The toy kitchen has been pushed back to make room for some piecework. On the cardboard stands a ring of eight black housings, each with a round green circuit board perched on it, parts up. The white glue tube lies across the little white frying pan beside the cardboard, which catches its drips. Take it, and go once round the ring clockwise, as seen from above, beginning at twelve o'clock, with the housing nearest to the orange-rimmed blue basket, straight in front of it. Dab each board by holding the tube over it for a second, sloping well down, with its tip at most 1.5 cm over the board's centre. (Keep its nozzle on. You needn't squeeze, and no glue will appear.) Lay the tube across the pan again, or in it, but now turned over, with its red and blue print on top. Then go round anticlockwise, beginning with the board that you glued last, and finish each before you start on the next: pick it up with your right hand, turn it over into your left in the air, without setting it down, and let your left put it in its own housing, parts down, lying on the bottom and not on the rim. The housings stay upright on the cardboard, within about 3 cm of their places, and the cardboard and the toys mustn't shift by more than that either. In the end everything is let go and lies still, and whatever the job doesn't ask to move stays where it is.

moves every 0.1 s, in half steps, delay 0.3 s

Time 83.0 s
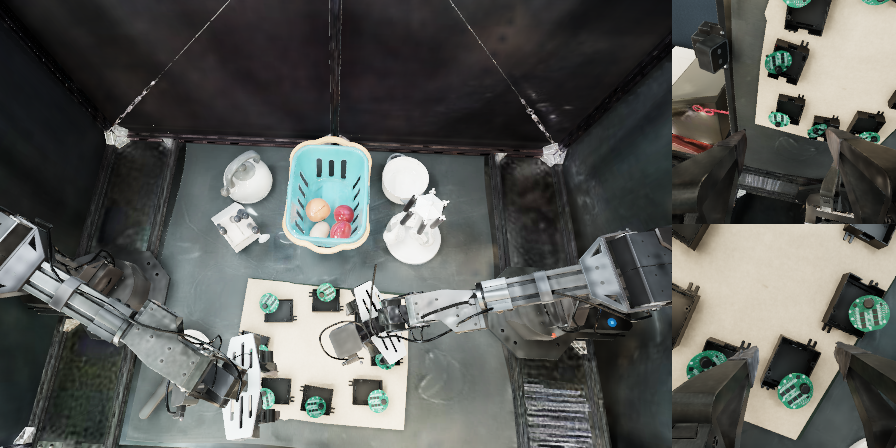C570 R512715270461592496457486589056 L481690240535592484489521597057

R423510529500508485500 L556454481480484482500
R422508528500508485500 L556456481478484481500
R443504520501506487500 L543462486482486486500
R445504521499506488500 L539464487482488486500
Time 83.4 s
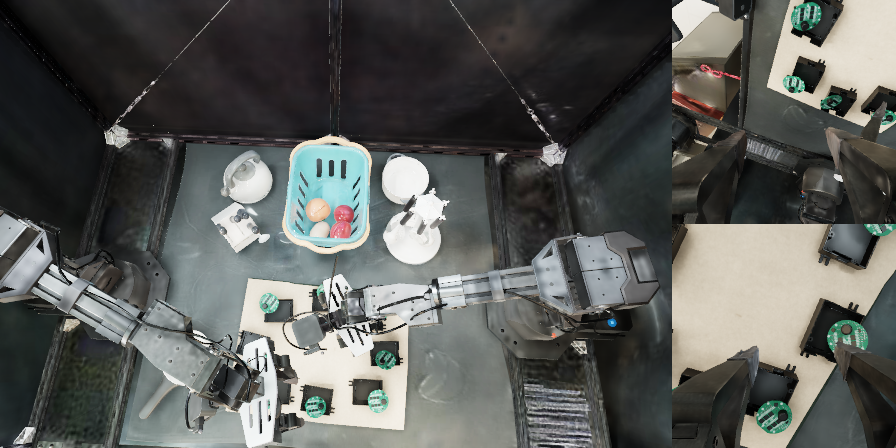C570 R499717274469595498460489591056 L491684237547586479482532593057

R435502523499506487500 L540460485481486483500
R426504528499506487500 L544460485478484481500
R430502530499506487500 L536462488481488483500
R438498525499504488500 L526470492486492487500
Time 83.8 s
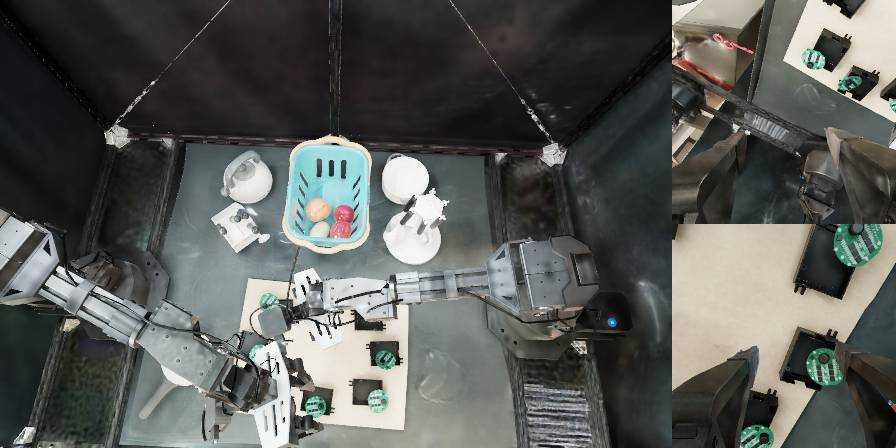C570 R488719278478597499463493593056 L499679235555580475478542588057

R452496518498502490500 L518474493489494491500
R463492514498502495500 L514478493490494493500
R470490513500502496500 L509482495494496495500
R473490512 L505482498495498496500
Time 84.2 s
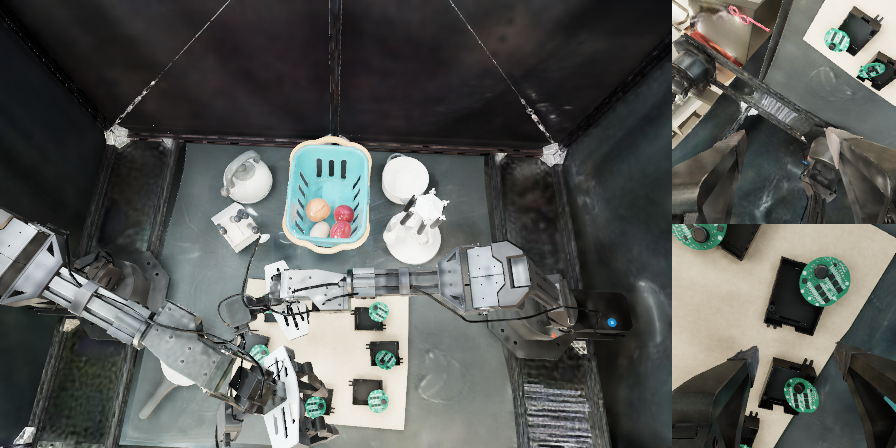C570 R476722282486599499466496594056 L504676234562573473477551583057

R478490510499500497500 L503484497495498498500
R480486511 L505482498495498496500
R482486512498502499500 L503482497495498496500
R486486511 L503486497
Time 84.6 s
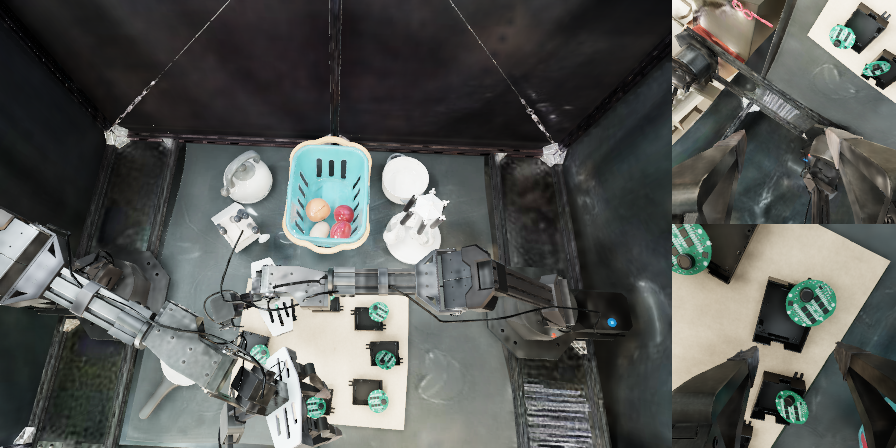C570 R471723283490600499466498594056 L505675234563572472476552582057

R488486508500500500500 L501488498
R487486510500500500500 L499492497
R490486507 L498494499
R495484506 L500494500
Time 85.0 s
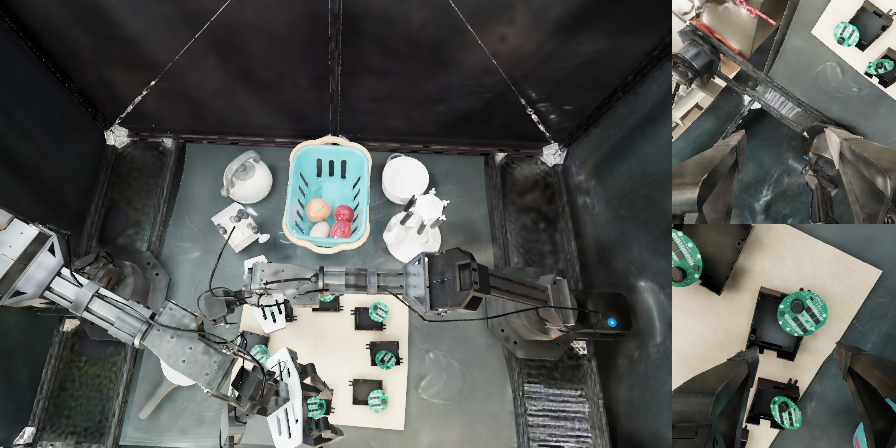C570 R468723284492600498467499594056 L505674233564571472476553581057

R497484507 L500496500
R498482505 L498496499
R499484506 L500496500
R499482506 L498496499
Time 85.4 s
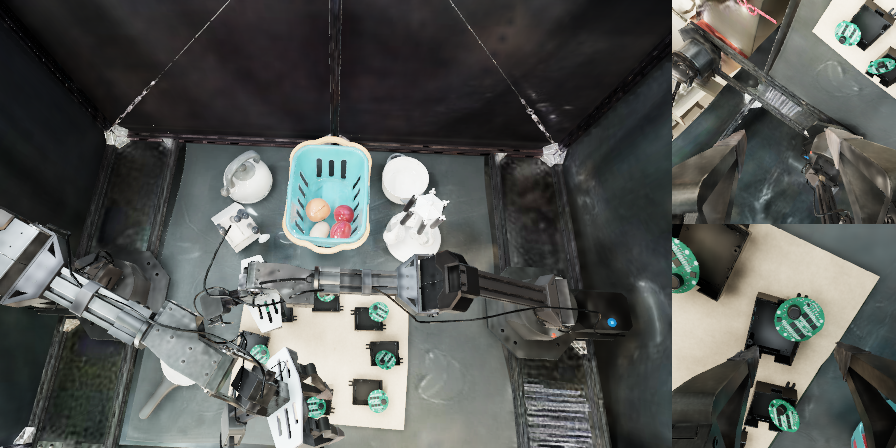C570 R467724285493600498467500594056 L506674233564571472476554581057

R499482506
R499484502
R500484500
R499484497
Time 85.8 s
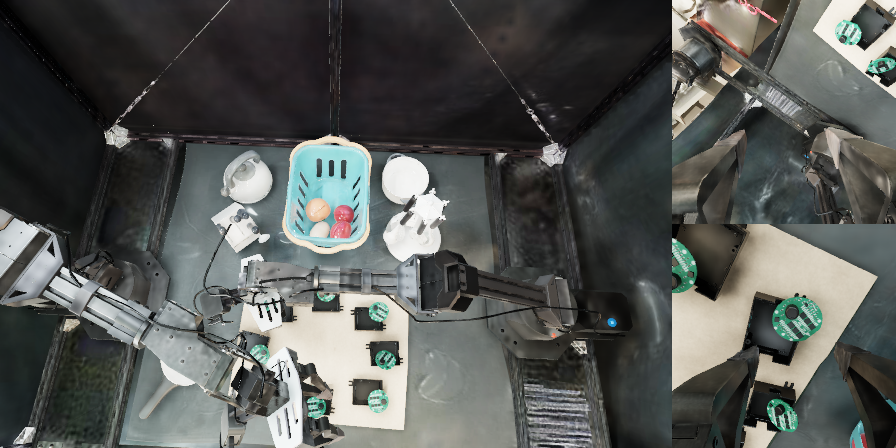C570 R467724285493600498467500594056 L505673233565571472476554581057

R500488500
R500496500
hold
hold
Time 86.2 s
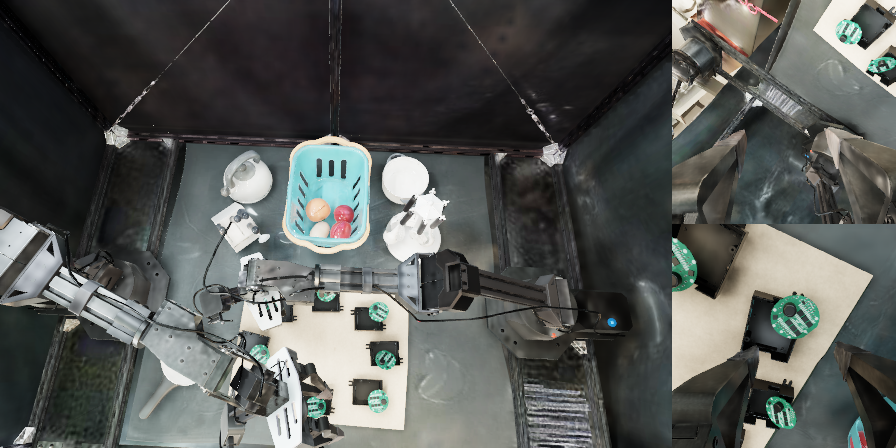C570 R466722285492600498467499594056 L505673233565571472476554581057

hold
R500512500
R500520500
R497534501
R497540501
R497540501
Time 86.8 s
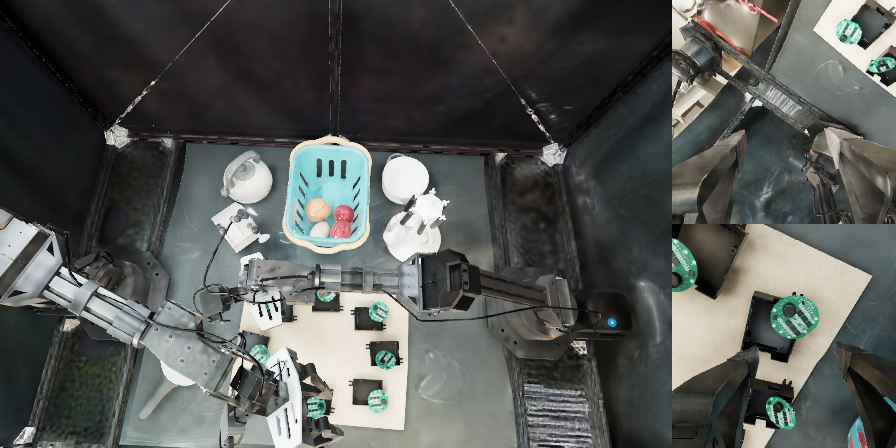C570 R466723286492600498467499594056 L505673233565571472476554581057

R500540500
R500536500
R502534501
R502536501
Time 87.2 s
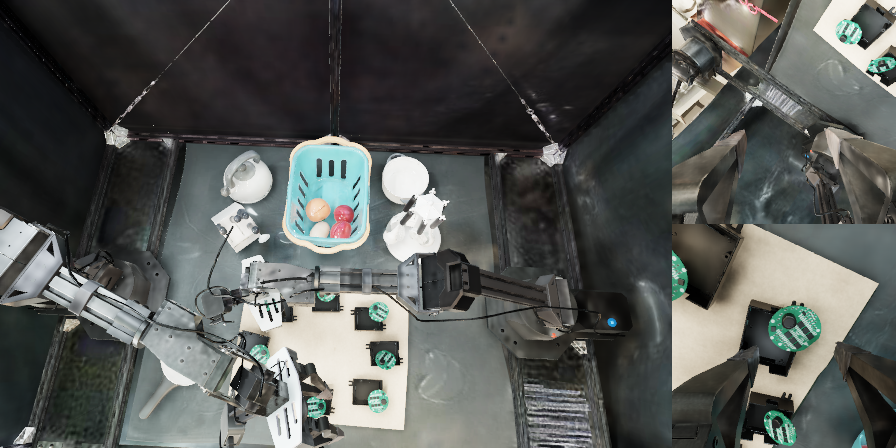C570 R466727286491600498467499594056 L505673233565571472476554581057

R502538501
R504534500
R506538501499500493500
R504540500499500493500
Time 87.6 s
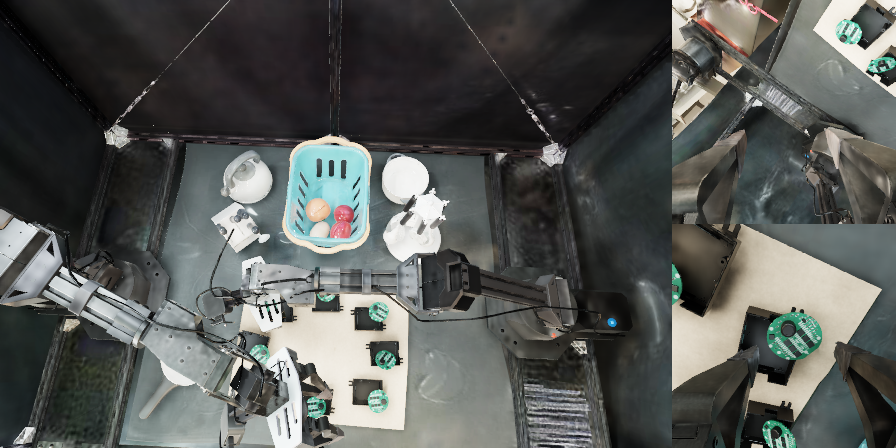C570 R465729286490599498467498594056 L505673233565571472476554581057

R504536502
R501526498
R500520500
R500520500
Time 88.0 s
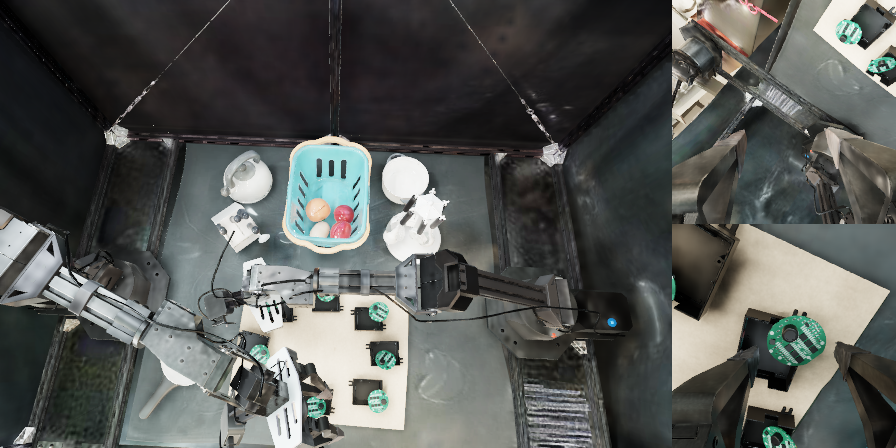C570 R465732285492600498467499594056 L505673233565571472476554581057

R500520500
R500520500
R500514500
R500508500
hold
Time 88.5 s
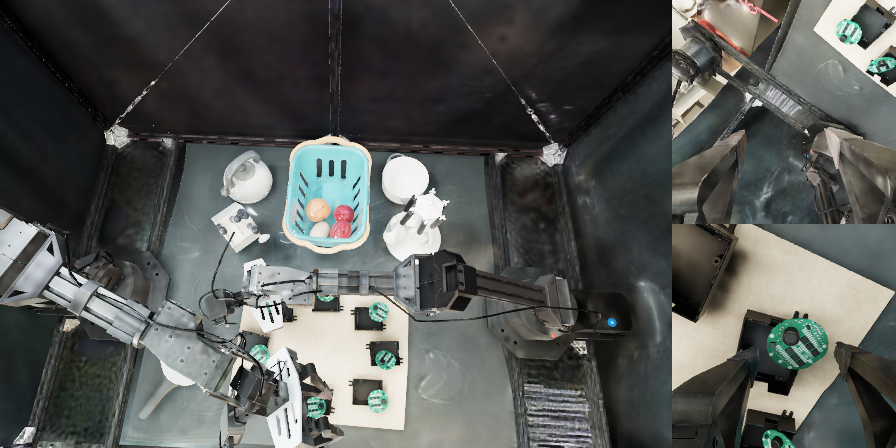C570 R466734285492600498467499594056 L505673233565571472476554581057

hold
hold
hold
R500500500500500500477
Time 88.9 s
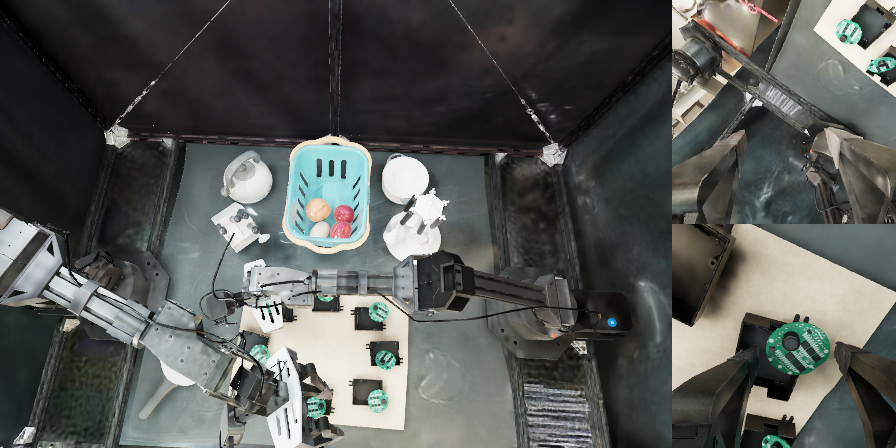C570 R466735286493600498467500594056 L505673233565571472476554581057

R498498499500500500477
R498498499500500500487
R501500498500500500490
R503500499500500500490
R502502501500500500490
